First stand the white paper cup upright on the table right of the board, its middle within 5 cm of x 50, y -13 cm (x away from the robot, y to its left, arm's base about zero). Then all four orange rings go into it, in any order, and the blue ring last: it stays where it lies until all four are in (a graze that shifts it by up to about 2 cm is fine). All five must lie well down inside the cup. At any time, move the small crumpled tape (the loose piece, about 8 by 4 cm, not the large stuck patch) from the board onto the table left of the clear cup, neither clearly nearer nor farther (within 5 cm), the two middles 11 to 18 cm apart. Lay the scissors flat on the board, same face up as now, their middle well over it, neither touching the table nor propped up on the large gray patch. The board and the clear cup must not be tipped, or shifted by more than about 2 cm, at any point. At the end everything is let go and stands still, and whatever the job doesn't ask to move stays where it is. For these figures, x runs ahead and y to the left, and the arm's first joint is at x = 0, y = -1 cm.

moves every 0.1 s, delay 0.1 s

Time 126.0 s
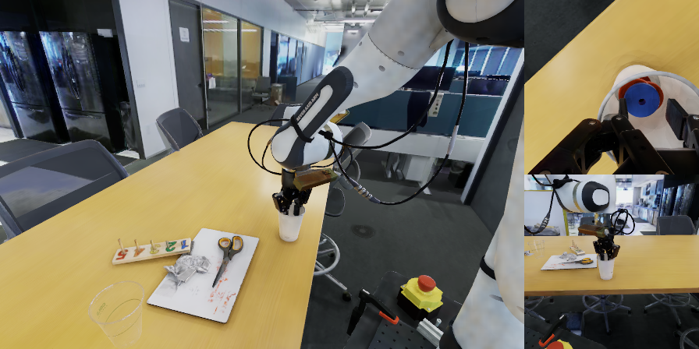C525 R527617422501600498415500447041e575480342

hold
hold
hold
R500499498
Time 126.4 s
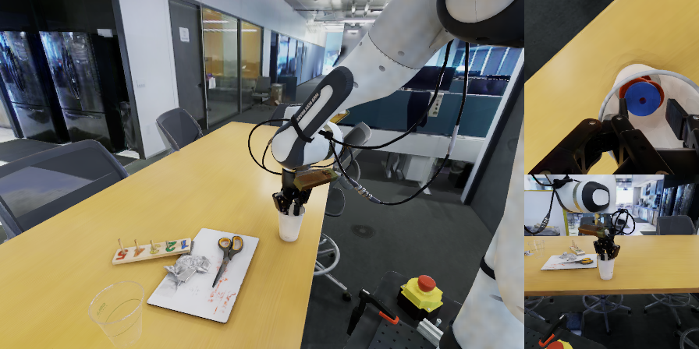C525 R527617422501600498415500447041e575480342

R501499497
R501498497
R501487497
R501477498
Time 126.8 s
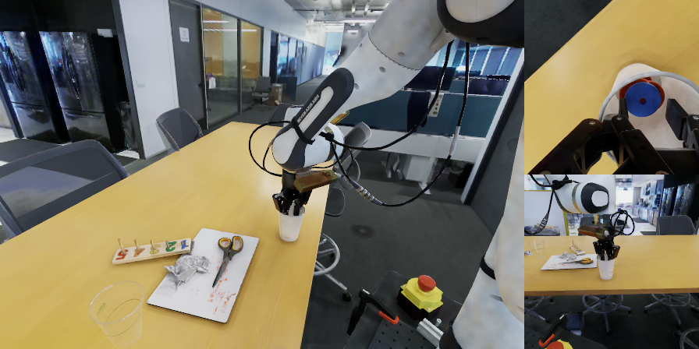C525 R527617422500600499415500447041e576480342

R501457497
R503441496
R511431490
R519427485
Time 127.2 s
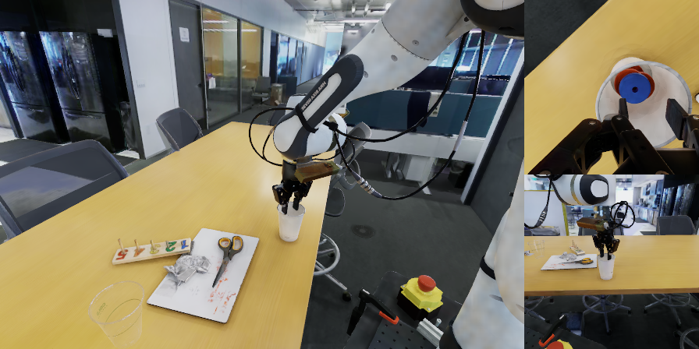C525 R526608422498600499415498447041e580477338

R526442481500501497540
R529457479501502497540
R524477483501503497540
R518491487500503497535
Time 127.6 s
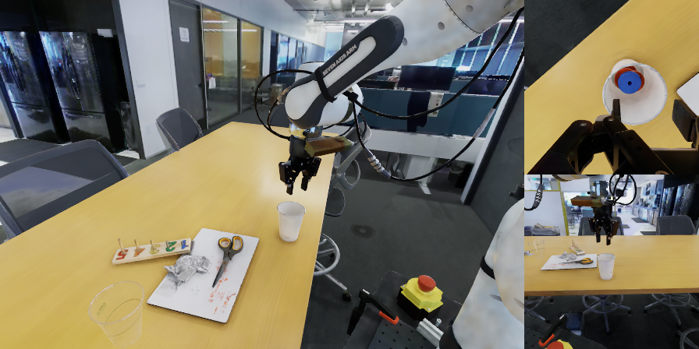C525 R530591418497600499416497445057e591474328

R513498492500502496526
R510501496500502496518
R508501498500502496510
R508500499500502496500
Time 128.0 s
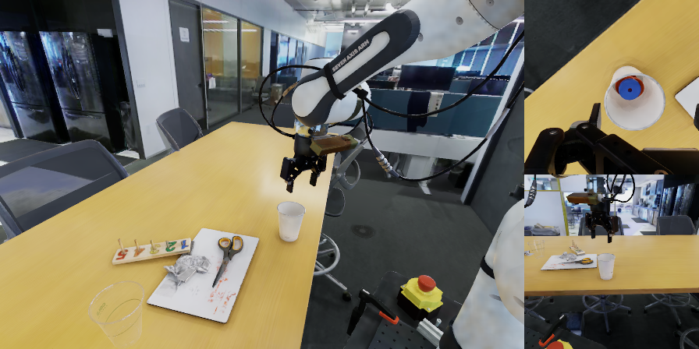C525 R532589416497600499416497445087e594473325

R507499500500502496500
R507499500500502496500
R507499500500502496500
R507499500500502496500
R507499500500502496500
R506499500501502497500
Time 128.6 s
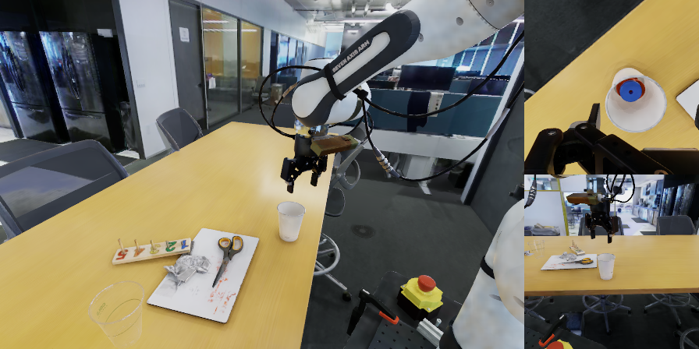C525 R533590416498600499416498446087e594473325

R503498501
R501498500
R500498500
R500498500
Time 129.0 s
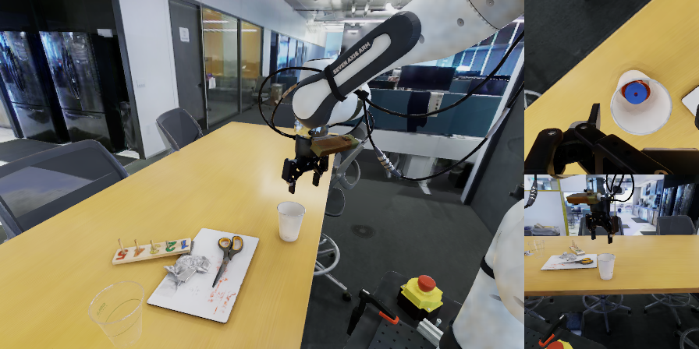C525 R534590416500600500415500447087e594473325

R500498499
R500498499
R500498499
R500498499
R500498499
R500498499
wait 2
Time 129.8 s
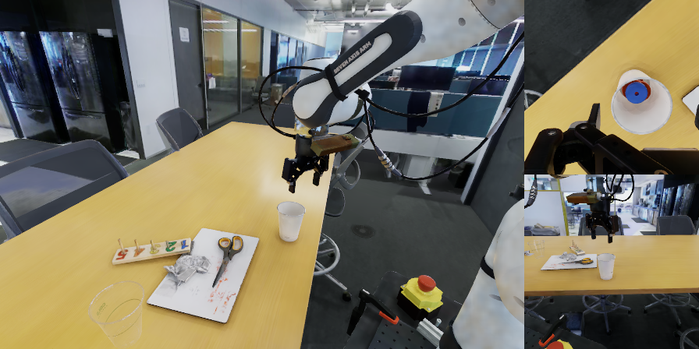C525 R534589416500600500415500447087e594473325

hold
hold
hold
hold
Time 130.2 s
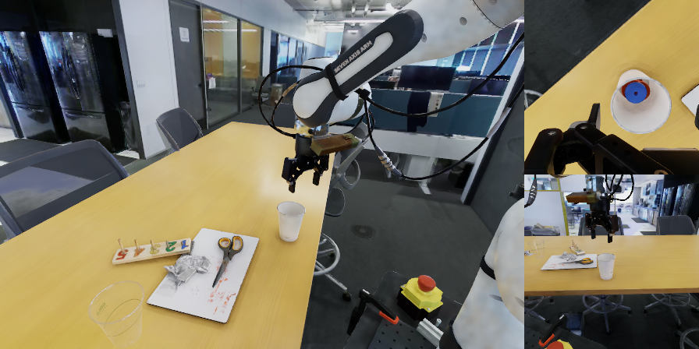C525 R534589416500600500415500447087e594473325

hold
hold
hold
hold
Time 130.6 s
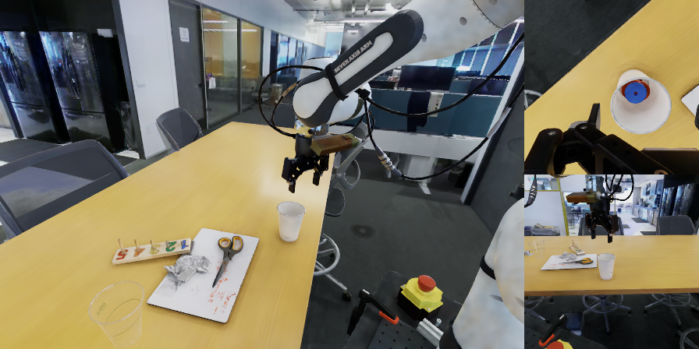C525 R534589416500600500415500447087e594473325

hold
hold
hold
hold
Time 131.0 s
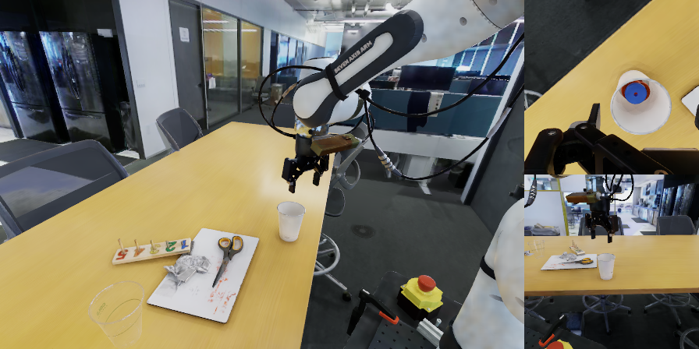C525 R534589415500600500415500447087e594473325

hold
hold
